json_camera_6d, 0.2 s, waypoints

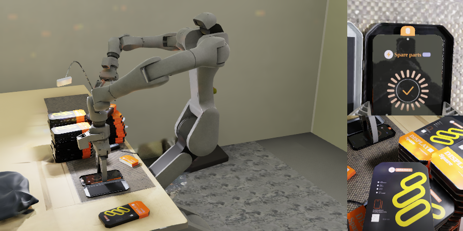R -371 -94 2170, -12 91 -39, -98 -6 17, 111. L -318 266 1811, 0 94 34, -41 -31 86, 73. Base. Camera 887, 0 -94 -34
{"right": {"position": [-0.371, -0.094, 2.170], "rotation": [-0.126, -0.409, -0.904, -0.984, -0.063, 0.165], "gripper": 0.111}, "left": {"position": [-0.318, 0.266, 1.811], "rotation": [-0.910, 0.137, -0.391, -0.415, -0.307, 0.857], "gripper": 0.073}, "base": [0.000, 0.000, 0.000]}

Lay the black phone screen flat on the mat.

{"right": {"position": [-0.371, -0.093, 2.170], "rotation": [-0.126, -0.408, -0.904, -0.984, -0.062, 0.165], "gripper": 0.112}, "left": {"position": [-0.321, 0.266, 1.811], "rotation": [-0.911, 0.134, -0.391, -0.413, -0.308, 0.857], "gripper": 0.072}, "base": [0.000, 0.000, 0.000]}
